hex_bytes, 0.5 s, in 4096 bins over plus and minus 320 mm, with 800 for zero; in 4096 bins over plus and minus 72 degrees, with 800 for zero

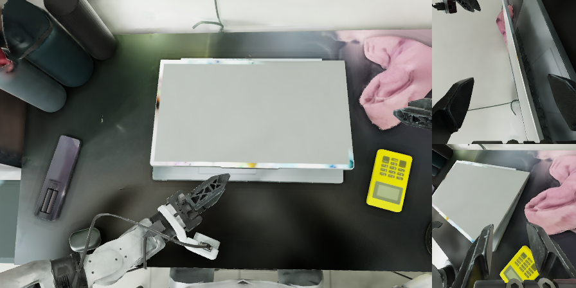R 263 705 164, -63 68 37, 77 51 38, 37. L -39 744 46, 79 22 58, -17 98 -14, 82. Camera 847, -6 99 15, 100 6 0

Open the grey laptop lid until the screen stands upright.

80080080080080080090376C8108697F981880900F
